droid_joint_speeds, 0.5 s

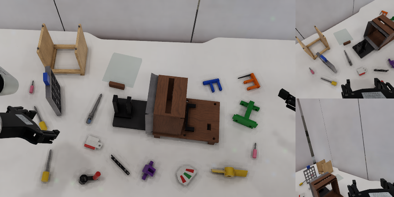R joints 2 93 -90 -65 -49 -59 86, 418 -239 217, 71 66 -23, 66 -75 -11, 62. L joints -24 -35 139 115 -85 -27 -2, 326 273 194, 38 -27 -88, -59 -81 -1, 62. Camera 94 51 776, 46 2 -89, 4 -100 0

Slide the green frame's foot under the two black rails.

[-0.09, -0.73, -0.57, -1.00, -0.56, 0.73, 1.12, 0.00, 0.00, 0.00, 0.00, 0.00, 0.00, 0.00, 0.00, 0.00]
